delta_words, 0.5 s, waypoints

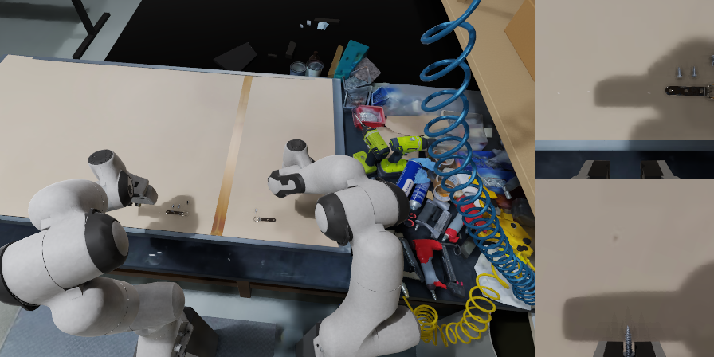R 120 1109 687, 1 100 0, 96 -1 28, 7. L -475 1001 544, 0 100 0, 100 0 -10, 19. Camera 1154, 2 83 55, 100 -2 0

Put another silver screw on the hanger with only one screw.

R left 109 down 7 near 95 cw 20 tipleft 1 close 1 L open 1
